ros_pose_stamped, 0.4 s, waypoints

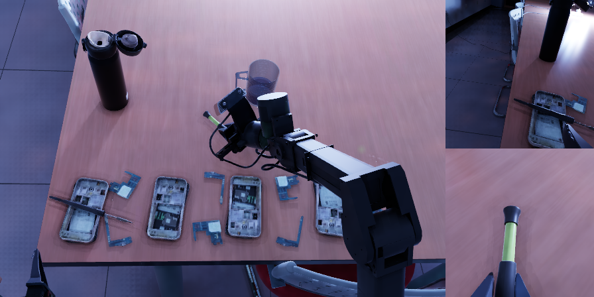R 539 -107 43, 59 51 -63, 64 -77 -3, 14. L 239 295 136, 99 -3 -13, -2 -100 8, 88. Camera 1 4 868, 51 -10 -86, -10 -99 6
right_pose: {position: {x: 0.5390, y: -0.1074, z: 0.0433}, orientation: {x: -0.851, y: -0.302, z: -0.400, w: 0.157}}
right_gripper: {position: 0.0138}
left_pose: {position: {x: 0.2393, y: 0.2952, z: 0.1361}, orientation: {x: 0.753, y: 0.020, z: 0.657, w: 0.036}}
left_gripper: {position: 0.0884}

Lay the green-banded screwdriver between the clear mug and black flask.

right_pose: {position: {x: 0.6138, y: -0.0565, z: 0.0391}, orientation: {x: -0.874, y: -0.223, z: -0.417, w: 0.112}}
right_gripper: {position: 0.0000}
left_pose: {position: {x: 0.2393, y: 0.2952, z: 0.1362}, orientation: {x: 0.753, y: 0.020, z: 0.657, w: 0.036}}
